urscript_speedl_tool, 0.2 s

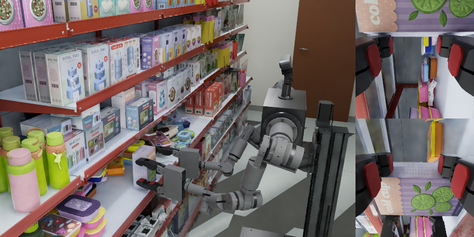R -152 972 1949, -98 0 22, -1 100 -1, 106. L -212 971 1794, -85 0 52, -3 100 -4, 106. Base. Camera 774, 0 34 94, 100 0 0

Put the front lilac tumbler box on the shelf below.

speedl(in_tool([0.024, -0.011, 0.004, 0.00, 0.00, 0.00]), a=5) # right
rq_move(0) # right
speedl(in_tool([-0.030, -0.011, 0.003, 0.00, 0.00, 0.00]), a=5) # left
rq_move(0) # left
set_base([0.000, 0.000, 0.00])
